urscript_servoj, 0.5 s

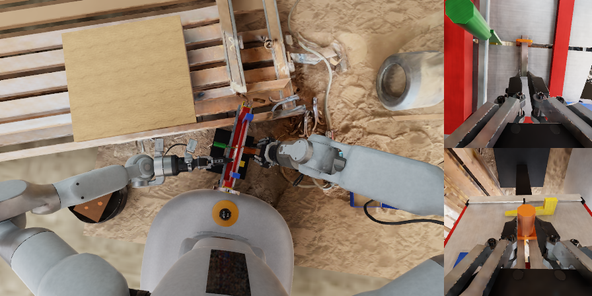R joints 43 44 -103 120 -111 30 8, 332 -49 356, 5 44 -90, -99 13 1, 22. L joints 26 -29 62 -99 -123 15 41, 293 12 359, 22 -97 -7, 5 -6 100, 9. Camera 258 37 1233, 8 1 -100, 13 -99 0
servoj([0.7551, 0.7625, -1.7947, 2.0942, -1.9316, 0.5159, 0.1447]) # right
rq_move(194) # right
servoj([0.4533, -0.5087, 1.0861, -1.7193, -2.1391, 0.2593, 0.7161]) # left
rq_move(229) # left

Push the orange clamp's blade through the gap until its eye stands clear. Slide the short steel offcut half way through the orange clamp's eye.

servoj([0.7536, 0.7643, -1.7866, 2.0985, -1.9302, 0.5054, 0.1434]) # right
rq_move(255) # right
servoj([0.4558, -0.5342, 1.0756, -1.6936, -2.1309, 0.2280, 0.7263]) # left
rq_move(255) # left
